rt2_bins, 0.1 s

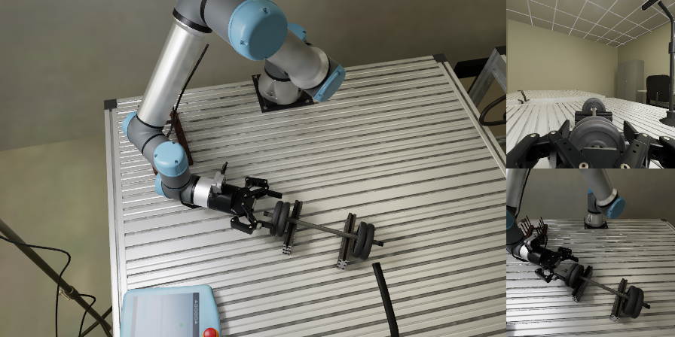R 482 -140 96, 48 88 0, 88 -48 0, 88. Camera 997 -316 1126, -53 12 -84, 22 98 0

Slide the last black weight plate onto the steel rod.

0 124 120 139 119 133 128 0
